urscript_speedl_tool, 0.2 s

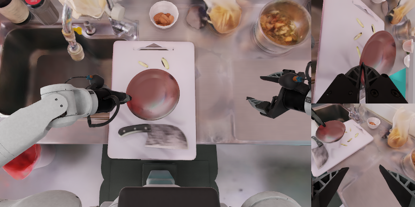R 296 658 189, -46 79 40, 65 -2 76, 82. L -100 760 185, 58 77 25, 79 -61 5, 3. Camera 861, -1 98 21, 100 1 0

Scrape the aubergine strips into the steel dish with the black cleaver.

speedl(in_tool([0.013, 0.000, 0.021, 0.06, -0.04, -0.05]), a=5) # right
rq_move(0) # right
speedl(in_tool([0.010, -0.051, -0.034, 0.00, 0.04, -0.04]), a=5) # left
rq_move(255) # left
